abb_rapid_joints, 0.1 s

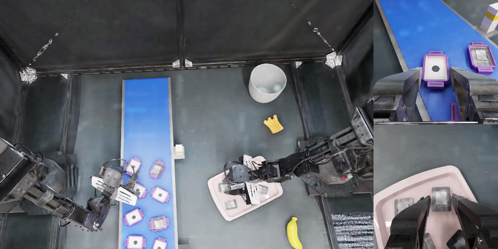R joints 12 2 62 17 -21 -7, -48 -119 18, -4 71 -70, 100 1 -4, 28. L joints -37 13 53 -112 -68 26, 19 188 48, 76 -40 -51, -47 -88 0, 37. Camera -238 21 1019, 39 -2 -92, -6 -100 0
T_ROB_R: MoveAbsJ [11.9,2.3,62.0,16.5,-21.1,-6.8], vmax, fine, tool0;
T_ROB_R: g_MoveTo 27.9;
T_ROB_L: MoveAbsJ [-37.4,13.4,53.4,-112.1,-67.6,25.6], vmax, fine, tool0;
T_ROB_L: g_MoveTo 37.0;

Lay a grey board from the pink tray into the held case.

T_ROB_R: MoveAbsJ [10.8,-5.4,60.9,16.1,-13.7,-7.4], vmax, fine, tool0;
T_ROB_R: g_MoveTo 22.3;
T_ROB_L: MoveAbsJ [-37.0,6.3,53.0,-114.1,-68.8,33.9], vmax, fine, tool0;
T_ROB_L: g_MoveTo 26.3;
